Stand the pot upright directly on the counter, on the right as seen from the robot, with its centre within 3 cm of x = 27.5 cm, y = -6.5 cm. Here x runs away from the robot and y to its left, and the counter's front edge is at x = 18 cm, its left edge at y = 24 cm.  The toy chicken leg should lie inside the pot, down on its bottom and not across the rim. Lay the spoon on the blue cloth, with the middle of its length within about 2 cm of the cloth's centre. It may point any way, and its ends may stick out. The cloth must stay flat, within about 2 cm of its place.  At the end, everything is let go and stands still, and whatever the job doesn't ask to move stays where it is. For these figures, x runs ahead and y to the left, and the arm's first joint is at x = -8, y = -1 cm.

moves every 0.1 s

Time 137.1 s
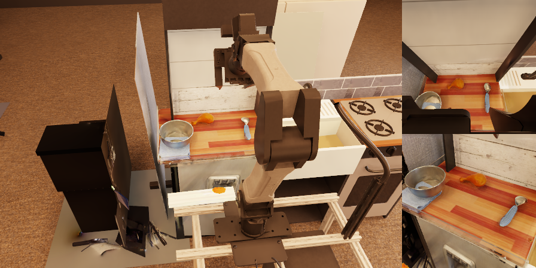C542 R521627444490566574599502512074

R504510501498501500471
R509520502495501499471
R513530503492501499484
R515541502489502499506
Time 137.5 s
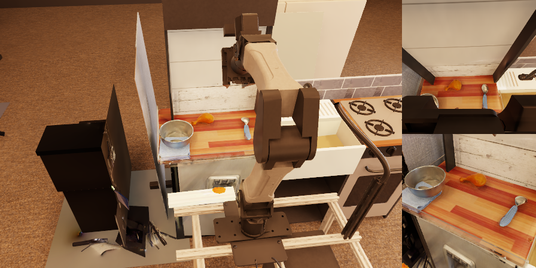C542 R524627445492566575600501510045

R514550501487501499500
R512552499486500499500
R512550499486500499500
R512549498487500500500
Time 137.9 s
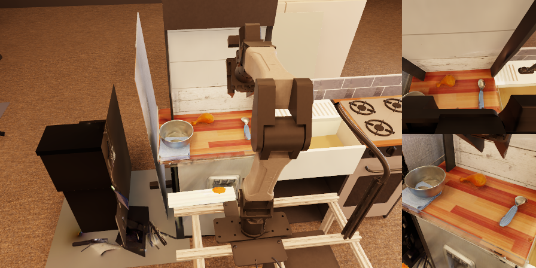C542 R528638447495573569600500508044

R513549498487501500500
R513549496487501500500
R513549496487501500500
R513549495486500500500
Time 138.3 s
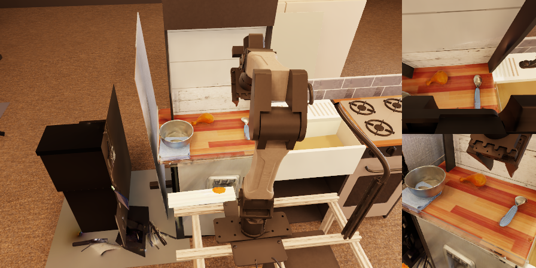C542 R533648449497578563600499506044

R508539494489500500500
R507537494489500500500
R507535494490500501500
R509536494490501501500
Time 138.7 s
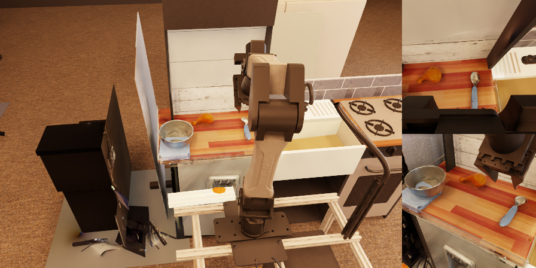C542 R535655450498582558600498505044

R506530493491500501500
R504528492492500501500
R503528492492500501500
R504529492492500501500
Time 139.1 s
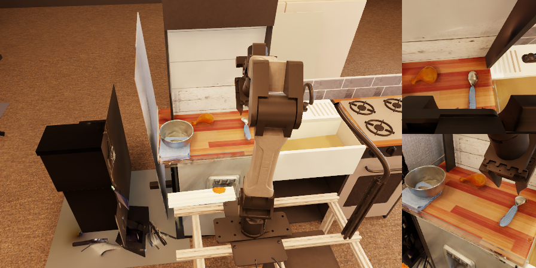C542 R537658451499583556600498505044

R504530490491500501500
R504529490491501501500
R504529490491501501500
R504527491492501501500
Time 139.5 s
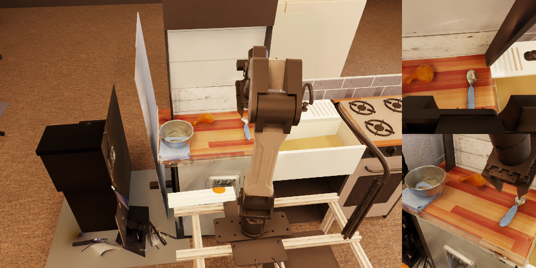C542 R538661451499584554600498505044

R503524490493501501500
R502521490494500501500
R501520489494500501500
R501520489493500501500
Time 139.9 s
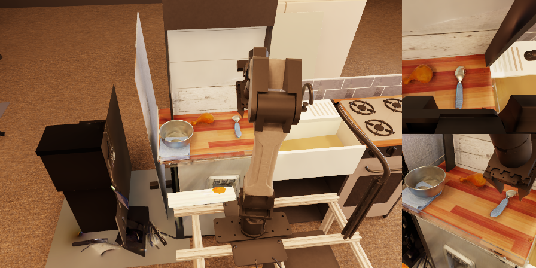C542 R538662451500585553600498505044

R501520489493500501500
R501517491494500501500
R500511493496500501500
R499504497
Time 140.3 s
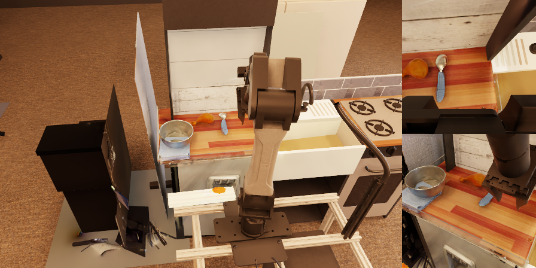C542 R539666449499587549600498504044

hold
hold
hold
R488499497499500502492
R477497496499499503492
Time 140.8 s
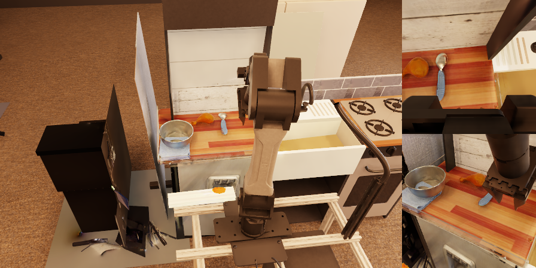C542 R538667448499588548600499505036

R467496496499499504500
R461494496499498505500
R461492496499499505500
R462490497500500505500
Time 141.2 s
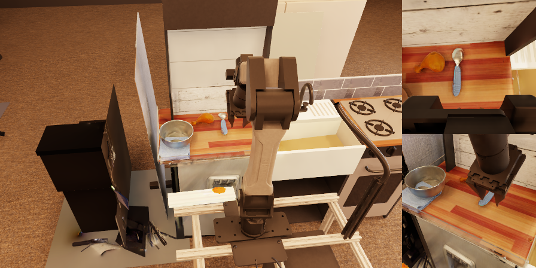C542 R527667446493590543600503509037

R462487499501500505500
R462485500501501505500
R462484502502501505500
R461481505503501505500
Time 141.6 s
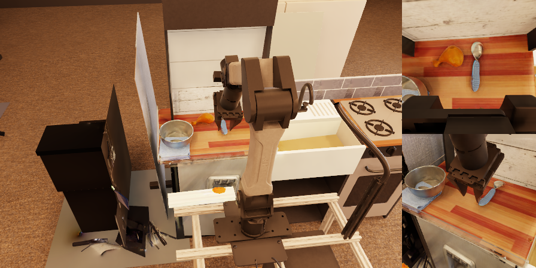C542 R516668442489591539599508511037

R461481506503501506500
R461481506503501506500
R473485507503502504500
R474486506502501504500
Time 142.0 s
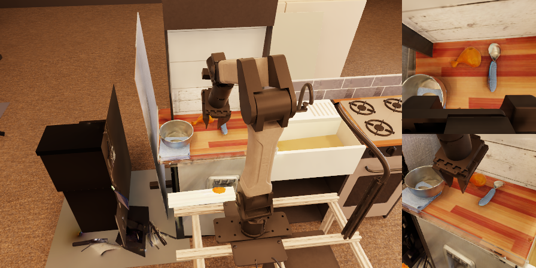C542 R506665441485591539599512512037

R475488505502501504500
R472487505502500504500
R478487506503501503500
R481487507503501503500
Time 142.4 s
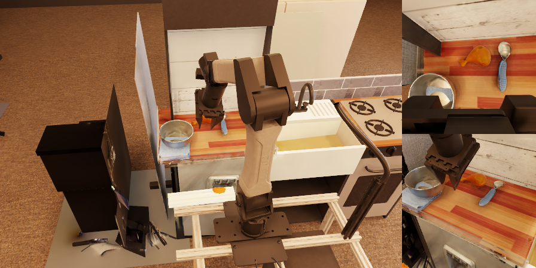C542 R501665440482591537598514512037

R483488507503501503500
R482488507503501503500
R482488507502500503500
R483488507502500503500
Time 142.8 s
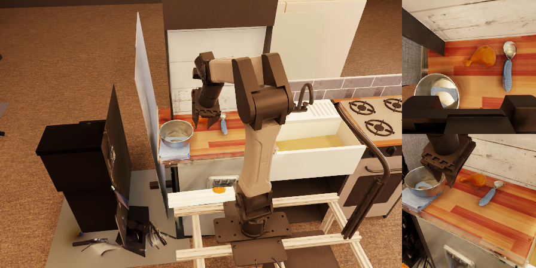C542 R498664440481591537598515512037

R483488507503500503500
R482488506503500503500
R485488506503500503500
R488488507503501502500
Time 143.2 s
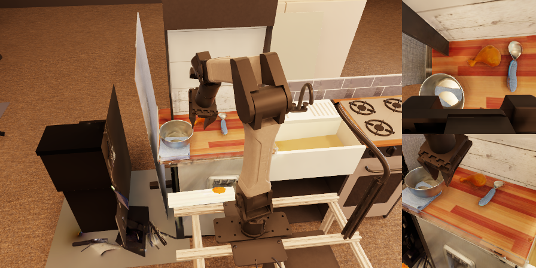C542 R495664440480591536598516513037

R491489507503501502500
R491489507503500502500
R491489507503500502500
R491489507503500502500
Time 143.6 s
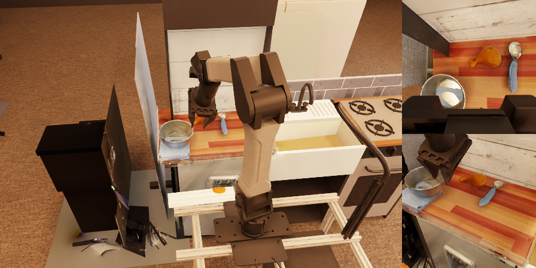C542 R494663441480591537598517512037

R493491506503500501500
R496495503
R499498501
hold
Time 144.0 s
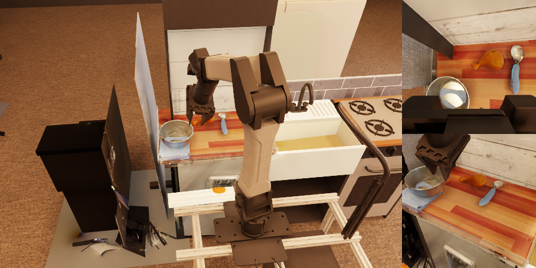C542 R493662441479590538598518513037

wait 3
R498508500
R495516499
R496517498
R500526491496501499500
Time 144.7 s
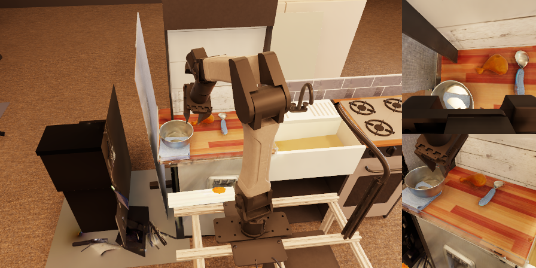C542 R490662443477588542597519514037

R502530491495501498500
R502531491496501498500
R503525490496500498500
R504522490496500498500
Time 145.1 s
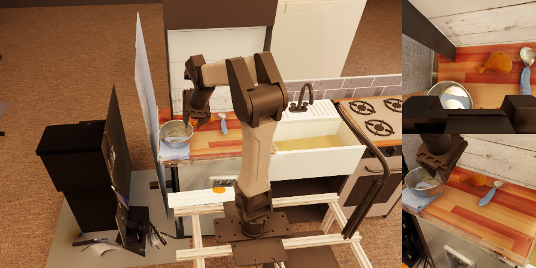C542 R489667443477588541597519514037

R503520492497500498500
R503522492496500498500
R503523491496501498500
R503523491496501498500
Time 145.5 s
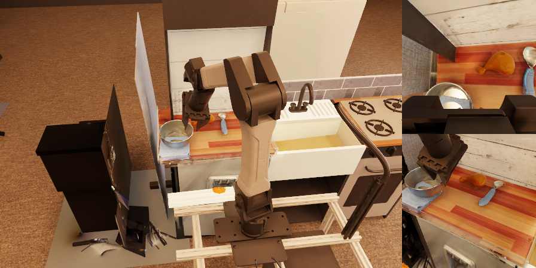C542 R489669444477588541597519514037

R503522491496501498500
R504519491496500498500
R505517491496500498500
R505514491497500498500
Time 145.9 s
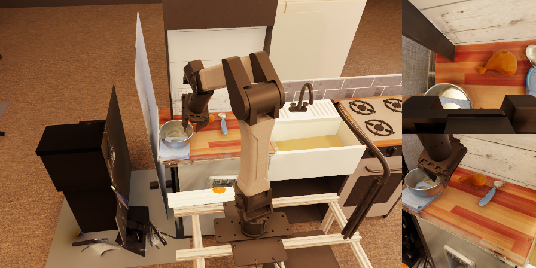C542 R488671444477588541597519514037

R505514491497500498500
R505514491497500498500
R505513491497500498500
R504510492497500498500
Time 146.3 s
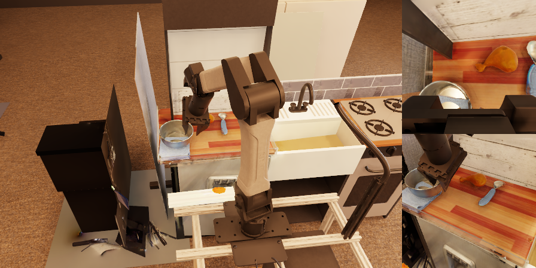C542 R489674442478589539597519513037

R502506496
R501503498
R501502499
hold
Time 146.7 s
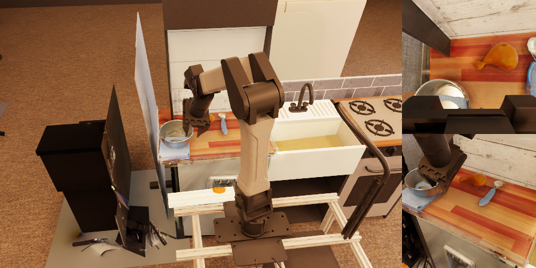C542 R490675441479590538598518513037

hold
hold
R500500500500500500464
R500500500500500500464
R500500500500500500480
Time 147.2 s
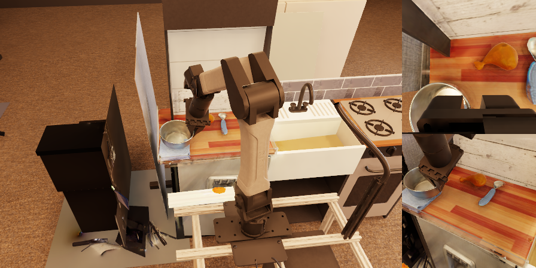C542 R490675442479590538598518513003

hold
hold
hold
R502487500
R504474500
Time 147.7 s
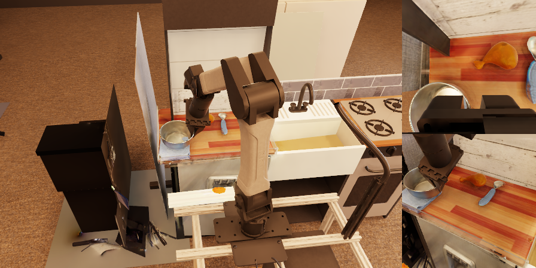C542 R490675440480591536598517512003

R511467503
R515460512505500502498
R511462517508500504498
R505465517509500505498
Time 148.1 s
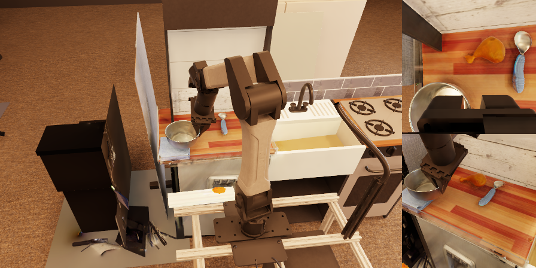C542 R495672439483593533598514511003

R498471513508499505498
R497475511507499504498
R497475511507499504498
R497475511507499504498
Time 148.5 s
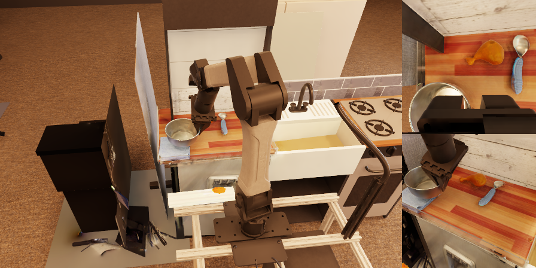C542 R495669440481592535598515512003

R497478510506500504498
R499486506504500503498
R500495501
hold
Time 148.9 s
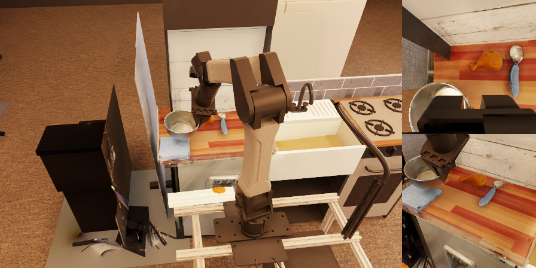C542 R494664442478589539597518513003

hold
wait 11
R512501501
R523501502
R531502502
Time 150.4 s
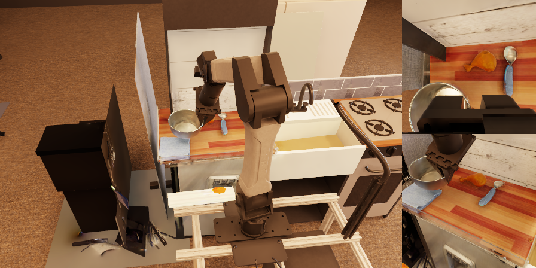C542 R499664444479590539598518511003

R532501500
R530502498
R530503497499497500498
R529503497499497500498
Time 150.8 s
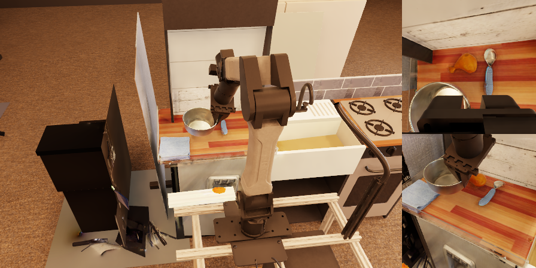C542 R511664445480590540598518510003

R529503497499496500498
R529503498499496500498
R529503499500496500498
R529502500500496501498
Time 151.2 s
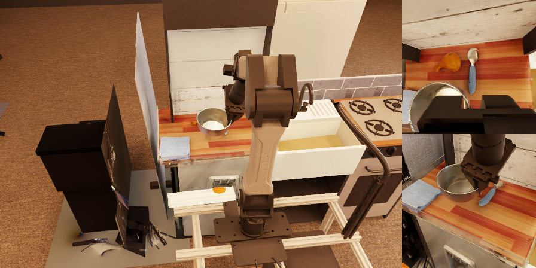C542 R522664445480590539598517510003

R529502501500496501498
R529502503500496501498
R528501506501496500498
R528501508501496500498
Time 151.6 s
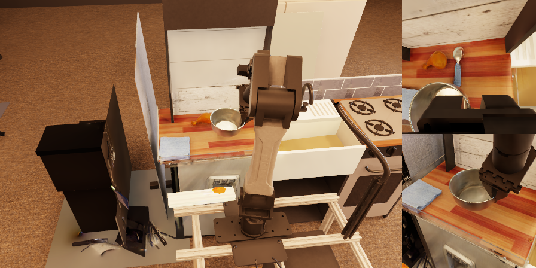C542 R533664445480590539598517510003

R529503509500496501498
R530505509499496501498
R530505509499497501498
R529507509500496500498
